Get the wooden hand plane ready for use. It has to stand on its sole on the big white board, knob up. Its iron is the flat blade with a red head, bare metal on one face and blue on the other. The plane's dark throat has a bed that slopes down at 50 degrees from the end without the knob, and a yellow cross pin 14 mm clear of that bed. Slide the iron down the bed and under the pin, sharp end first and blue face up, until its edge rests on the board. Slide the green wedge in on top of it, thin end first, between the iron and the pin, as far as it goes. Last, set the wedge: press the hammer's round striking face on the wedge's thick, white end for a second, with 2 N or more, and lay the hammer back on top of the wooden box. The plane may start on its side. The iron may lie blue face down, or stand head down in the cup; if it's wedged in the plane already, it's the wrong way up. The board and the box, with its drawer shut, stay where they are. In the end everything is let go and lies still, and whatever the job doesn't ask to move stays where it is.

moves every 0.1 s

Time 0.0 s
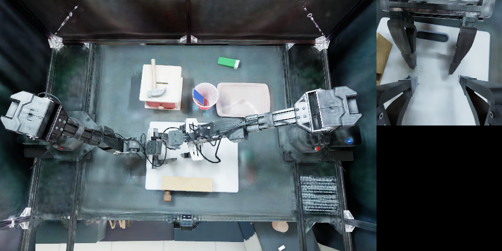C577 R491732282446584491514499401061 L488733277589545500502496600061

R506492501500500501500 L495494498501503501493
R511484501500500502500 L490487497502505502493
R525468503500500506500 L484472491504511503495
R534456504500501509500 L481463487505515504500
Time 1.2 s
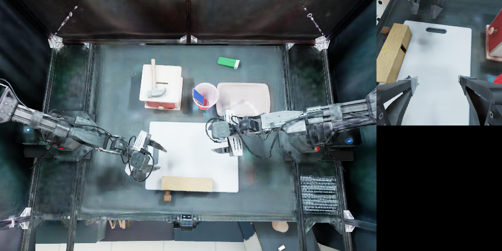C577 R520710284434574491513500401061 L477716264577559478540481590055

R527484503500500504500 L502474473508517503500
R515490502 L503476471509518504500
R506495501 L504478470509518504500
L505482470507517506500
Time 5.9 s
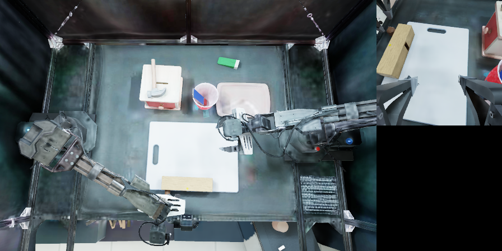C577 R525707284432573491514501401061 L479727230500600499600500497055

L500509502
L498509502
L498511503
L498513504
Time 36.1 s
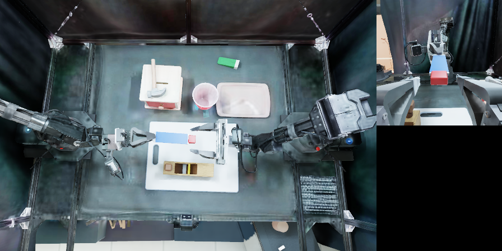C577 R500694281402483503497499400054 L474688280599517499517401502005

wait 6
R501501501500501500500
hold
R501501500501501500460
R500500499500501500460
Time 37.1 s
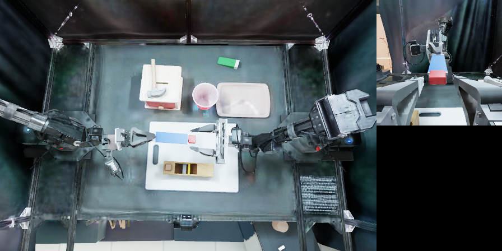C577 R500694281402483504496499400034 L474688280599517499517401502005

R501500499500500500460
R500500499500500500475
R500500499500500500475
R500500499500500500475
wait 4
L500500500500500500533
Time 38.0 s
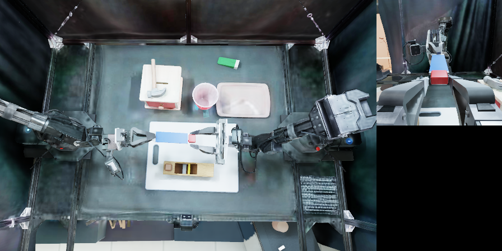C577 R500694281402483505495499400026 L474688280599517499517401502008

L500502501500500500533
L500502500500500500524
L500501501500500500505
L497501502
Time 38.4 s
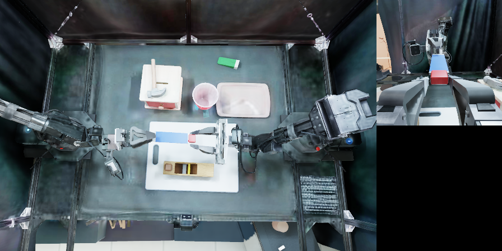C577 R500694281402483505495499400026 L474688280599517499517401501036

L495501501
R501496500498498499490 L486497501
R501494499496496497490 L477494500
R504485498492493495490 L474488491500505501500
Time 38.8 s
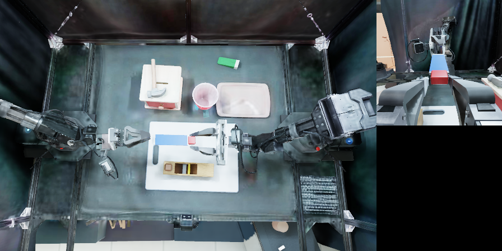C577 R499694279401486501500496400026 L468686280599517498517401500036

R507479499489491492490 L475483485500509501500
R512480498489491490490 L483487473500512502500
R514483497491491489490 L489493464499513502500
R514487495494492490490 L495496463499512502500
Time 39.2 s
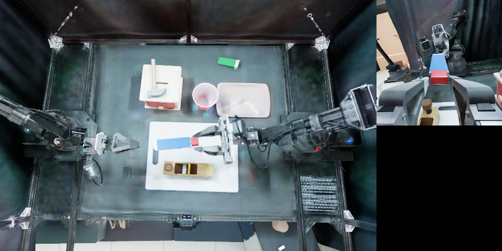C577 R503687277401497490510482402026 L462683271597519485518402497036

R515489495496494490490 L497498462500511501500
R517492493497494489490 L498501461500510501500
R518492491497494488490 L497504458501510500500
R520493489498494487490 L497504457500510500500
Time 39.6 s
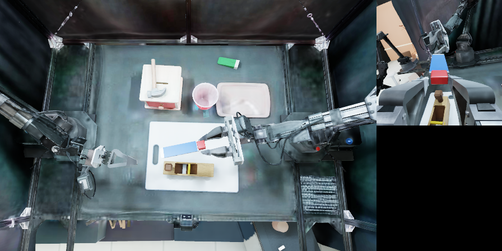C577 R508684273402510482515475404026 L460684257594521473520402494036

R522493488500495486490 L497505456500510500500
R521492487501496487490 L498504459500509500500
R523493481502496485490 L499501464500508500500
R525495478503496483490 L499500470500507500500
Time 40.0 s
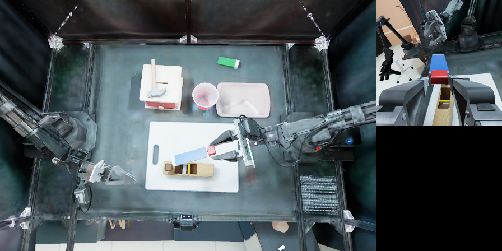C577 R517684268407529477515474405026 L458687244590522463520402490036

R525498477504496481490 L500498481499504500500
R524500479505497480490 L501497490
R519504484508499481490 L502496496
R516505487510500482490 L503496498
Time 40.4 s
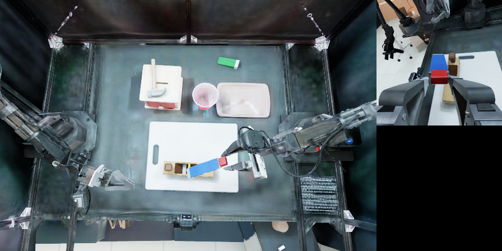C577 R526686260418552476512475404026 L458688241589522460520403490036

R510507491511502482490 L503496498
R507510492511504482490 L502496498
R503512494512506483490 L502496499
R501512496514507485490 L501498500
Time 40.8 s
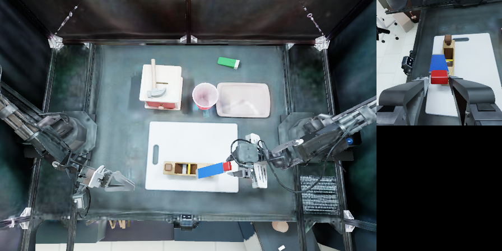C577 R529690258431571488503486401026 L458687241589522460520402491036

R497514498514507487490
R494515500513507490490
R492516501508506494490
R491513501505503497490
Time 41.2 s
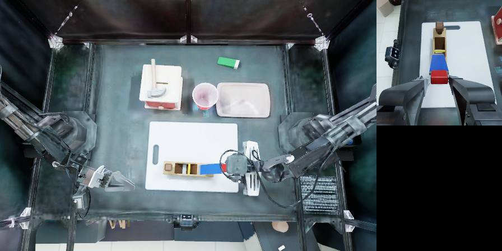C577 R529696257440580502495499400026 L458687240589521460519402491036

R492511502503502499490
R492508501
R493507501
R494508502
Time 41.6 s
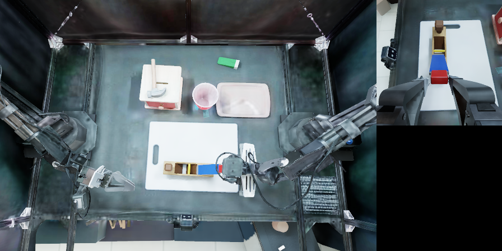C577 R527699257440580503495500400026 L458687240589522460520402491036

R494508503
R495510504
R496509505
R497506506
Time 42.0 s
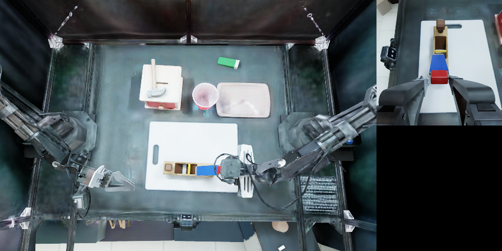C577 R526701256440580503495500400026 L459687241589522460520402491036

R498504505
R498503506
R498503505
R498503505
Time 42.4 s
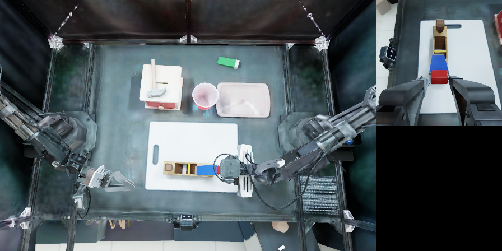C577 R526701257440580504495501400026 L459687241589522460520402491036

R498502504
R499501502
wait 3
R500502501
R500503500
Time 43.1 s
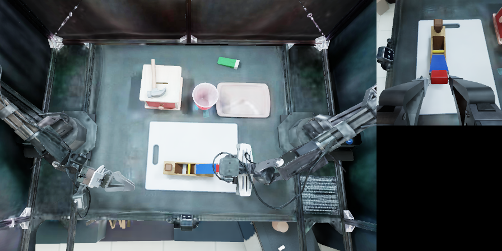C577 R525702258440580504494501400026 L459687241589522460520402491036

R500506500
R499507500
R499507500
R499507500499500499490
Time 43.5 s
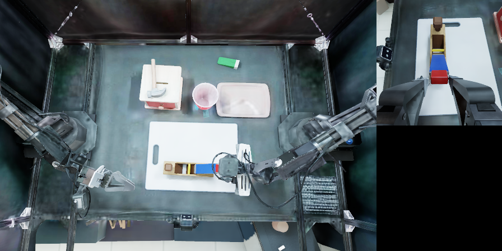C577 R525704258440580504494501400026 L459687241589522460520402491036

R499507500
R499507500
R498507500
R497507499
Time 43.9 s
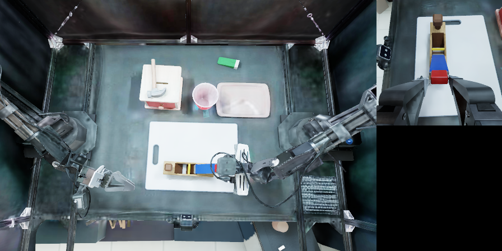C577 R524707258441581504494500400026 L459687241589522460520402491036

R497506500
R496506500500500499490
R495506500
R495504500
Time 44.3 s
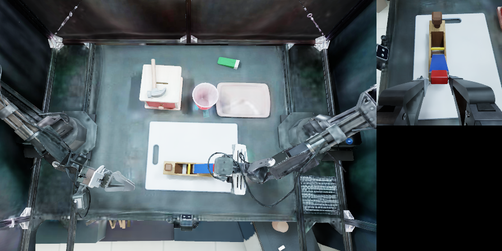C577 R523709258442581504493500400026 L459687241589522460520402491036

R494503499
R494504499500499499490
R493502499
R493502500
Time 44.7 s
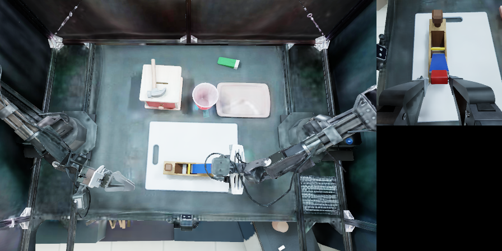C577 R522711258443582504494501400026 L459687241589522460520402491036

R493503499
R493502499
R492501500
R492501500
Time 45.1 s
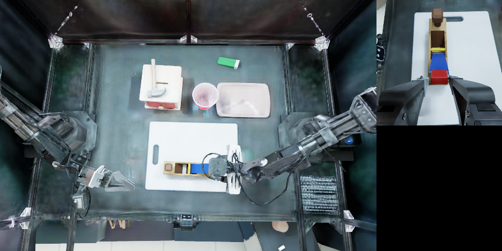C577 R520713258443582504494501400026 L459687241589522460520402491036

R493501499500501500490
R492501500
R491501499
R492500500
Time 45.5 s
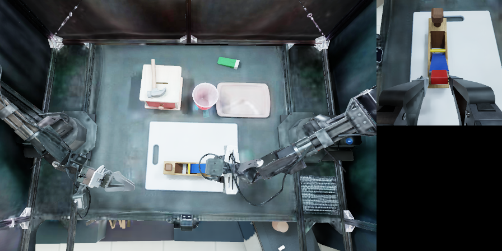C577 R518715258444582505494502400026 L459687241589522460520402491036

R492501500499500500490
R491500500
R493499500
R493498499
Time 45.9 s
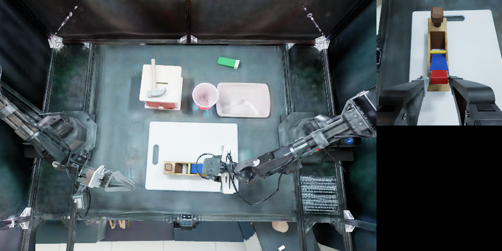C577 R517717259444583504494501400026 L459687241589522460520402491036

R492499499
R492500499
R491501500
R492500499
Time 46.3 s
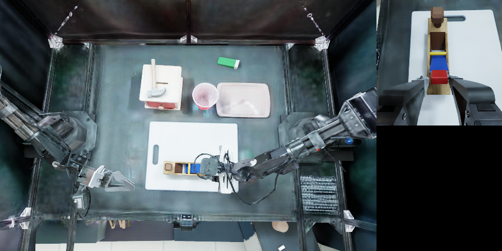C577 R515719259444583504494501400026 L459687241589522460520402491036

R492501499
R494501499
R494500499
R496499500
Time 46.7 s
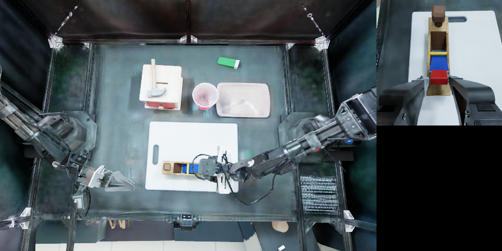C577 R514720258444583504495501400026 L459687241589522460520402491036

R496498500
R497498501
R497498500
R498498500
R498498500
R498498501
R498498501
R499498500
R499498500
R499498500
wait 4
R500500500
R499502500
R498504500
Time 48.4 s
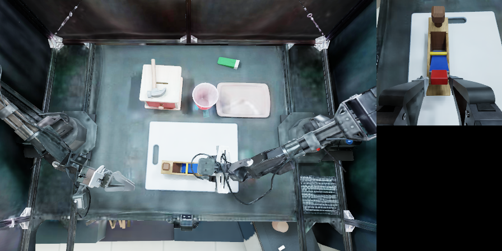C577 R513719259444582504494501400026 L459687241589522460520402491036

R498506500
R499507500
R500506500
R500500500
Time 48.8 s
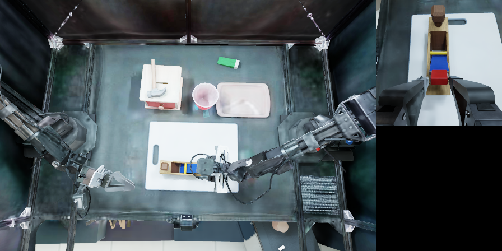C577 R512720259443582504494500400026 L459687241589521460520402491036

R500500500500500500490
hold
hold
hold
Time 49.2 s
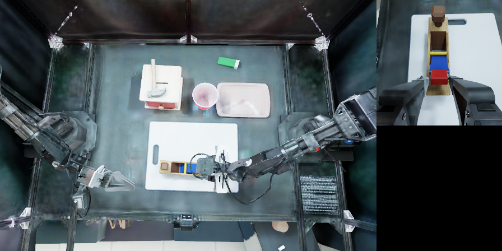C577 R512720259443582504494501400026 L459687241589521460520402491036

hold
R500501500500500500520
R501501499500500500520
R501501500500500500518
R501502499
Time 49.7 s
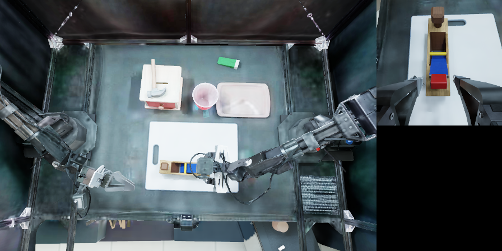C577 R511720259442582504494501400045 L459687241589521460520402491036

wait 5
R503497500
R505495500
R511483502
R517471504500500501500
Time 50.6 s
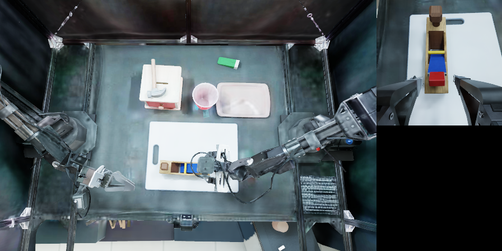C577 R513717260443582505493501400045 L459687241589521460520402491036

R521465518500502503513
R522466533500504503513
R519478542500504503508
R515488545500504502500
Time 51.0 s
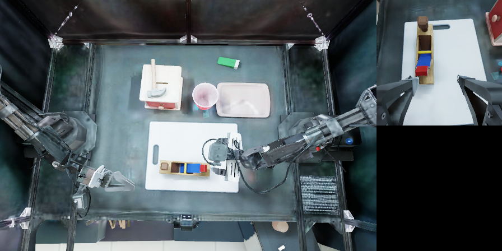C577 R520707270441580507490501401057 L459687241589521460520402491036

R514495544500504502500
R510497530
R510499530
R511501533500501501500
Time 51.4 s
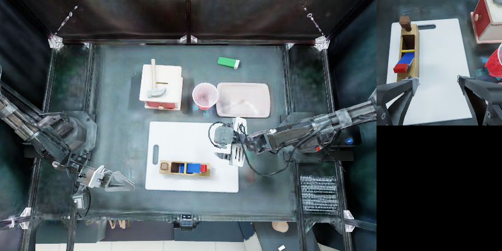C577 R523706281440579508488501401057 L459687241589521460520402491036

R512502541500503502500
R509501531499503501500
R510503529499502501500
R511504532499502501500
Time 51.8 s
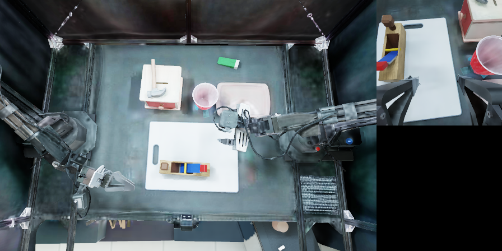C577 R527707293439578510487501401057 L459687241589521460520402491036

R512505539499503502500
R508504527499503501500
R509504527499503501500
R510505529
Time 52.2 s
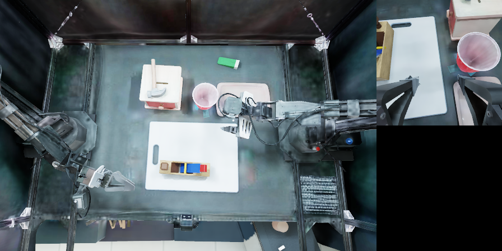C577 R530708304438578510486502401057 L459687241589521460520402491036

R510505535499503502500
R511506537498505502500
R511508536498504502500
R510507531498504501500
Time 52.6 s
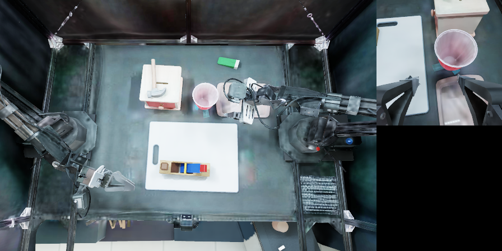C577 R533709317437576512484502401057 L459687241589521460520402491036

R510509531498504501500
R510511533498503501500
R510511532497503501500
R511511534497504501500
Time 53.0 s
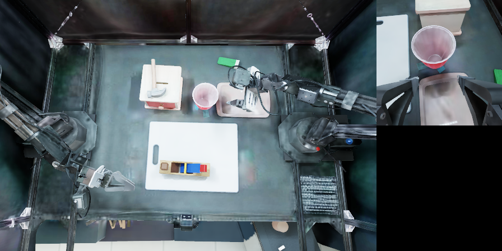C577 R537712328436575513482502402057 L459687241589521460520402491036

R510511534497504501500
R511511538497504501500
R510511539497504502500
R509510540498504503500
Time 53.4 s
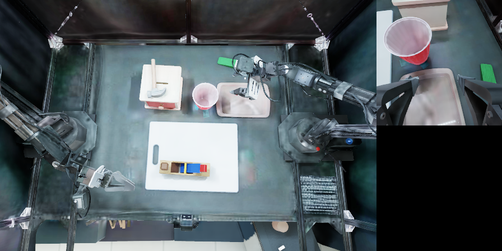C577 R541716341436575514480501402057 L459687241589521460520402491036

R508510540498504503500
R505507529498503502500
R506507530499503503500
R506510532499502503500
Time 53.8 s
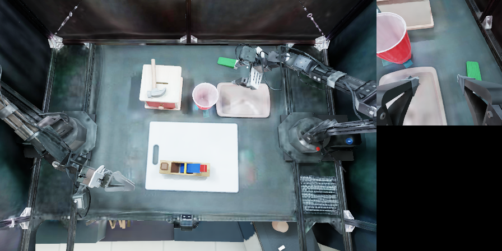C577 R544720352435574515478501402057 L459687241589521460520402491036

R509513538499504503500
R506509529499503502500
R505511526499503503500
R504512524499503503500
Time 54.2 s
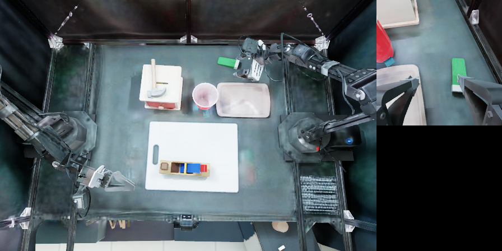C577 R547725362434573517476500403057 L459687241589521460520402491036

R505513524499504503500
R504511521499503503500
R503509517500502503500
R502505512499502503500
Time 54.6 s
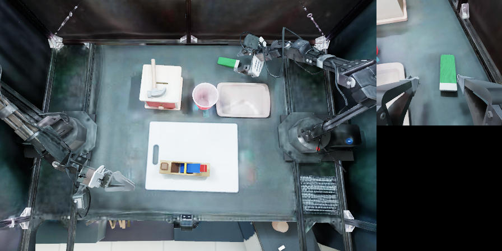C577 R549729368433572519473500404057 L459687241589521460520402491036

R500504509499502503500
R500504508
R500504507
R500504507500502502500
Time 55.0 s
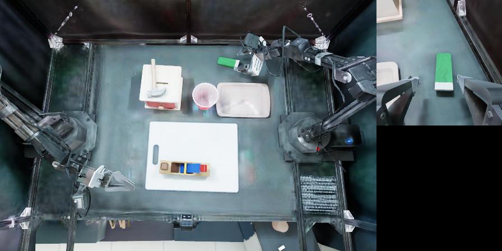C577 R549732370433572519472499404057 L459687241589521460520402491036

R500504507500502502500
R500504507
R501502506
R501500505
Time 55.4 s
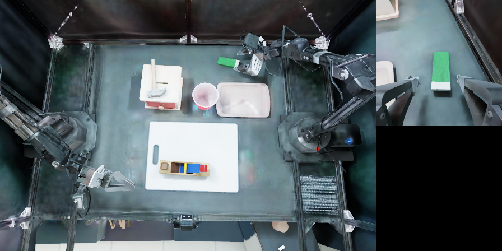C577 R550734372433571519471499404057 L459687241589521460520402491036

R500498503
R500497503
R499498502
R499497502
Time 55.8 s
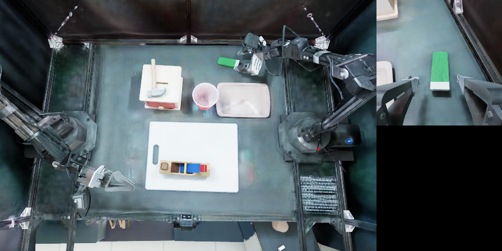C577 R550733372432571520471499404057 L459687241589521460520402491036

R500498502
hold
hold
hold
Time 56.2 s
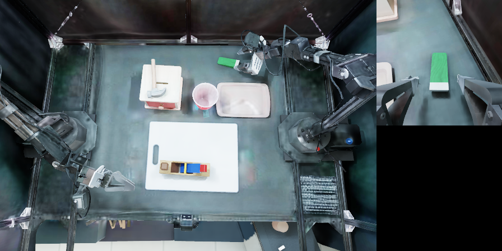C577 R550733372432571520471499404057 L459687241589521460520402491036

hold
R499501500
R499503500
R499506499500501501500
R499508499
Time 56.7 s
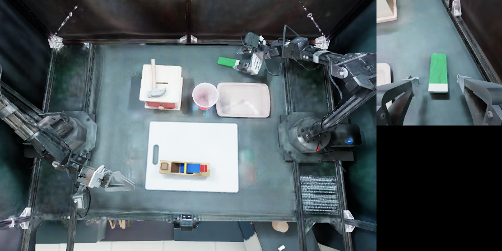C577 R549733373431569521471500404057 L459687241589521460520402491036

R500509498
R501511496
R501511496
R502511495
